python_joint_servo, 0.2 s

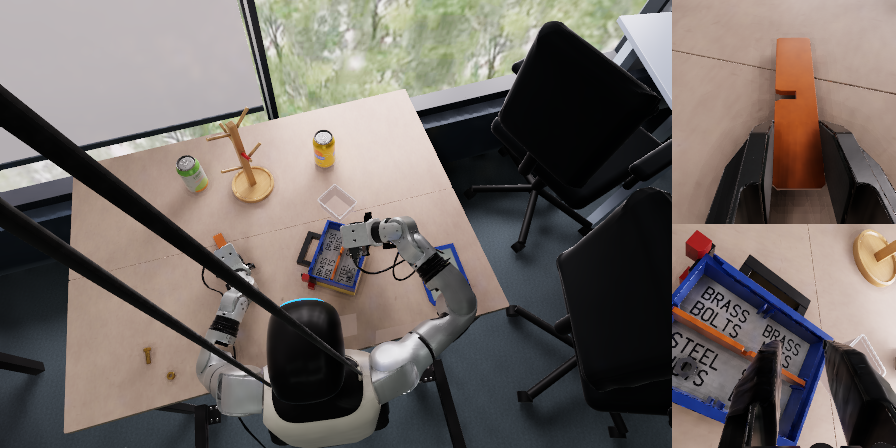R joints -68 -70 45 0 31 11 57, 335 -87 155, 30 69 -66, 89 3 45, 24. L joints -30 35 -21 4 -60 24 56, 378 229 14, 78 39 -49, 43 -90 -3, 25. Camera -87 -39 1041, 46 -3 -89, -11 -99 -2
right.servo_j([-1.182, -1.224, 0.777, -0.004, 0.545, 0.190, 1.002])
right.gripper.move(0.024)
left.servo_j([-0.529, 0.618, -0.374, 0.076, -1.055, 0.412, 0.977])
left.gripper.move(0.025)

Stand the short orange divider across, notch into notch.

right.servo_j([-1.121, -1.258, 0.705, 0.015, 0.406, -0.257, 0.986])
right.gripper.move(0.023)
left.servo_j([-0.413, 0.717, -0.364, -0.205, -1.054, 0.384, 0.899])
left.gripper.move(0.000)
